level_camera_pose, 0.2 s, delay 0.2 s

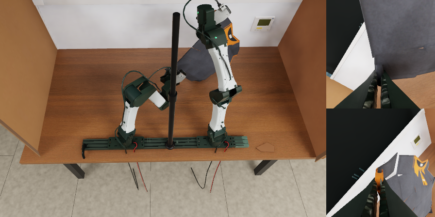R 225 686 957, 32 21 92, 66 65 -37, 11. L 34 1037 933, -4 -7 100, 63 77 8, 12. Camera 1240, 0 84 54, 100 0 0
R556672489532521592566565463011 L509759483496493600563577508012

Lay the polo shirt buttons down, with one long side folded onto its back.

R559674496527522594554577466000 L500746493497491600549587509000
